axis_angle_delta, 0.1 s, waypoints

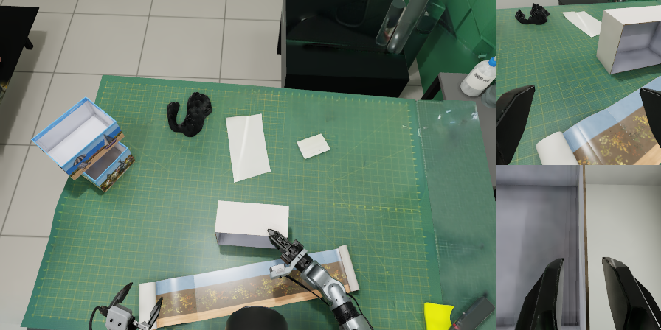R 344 -20 138, 63 78 0, 0 0 100, 27. L 153 287 173, 91 -33 -25, -34 -94 2, 82. Camera 52 38 1151, 44 2 -90, 8 -100 2

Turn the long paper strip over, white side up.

right position: -1.8 -2.2 0.0; rotation: 0.33 0.88 -0.32 0.9; gripper: 2.9
left position: 0.0 0.0 0.0
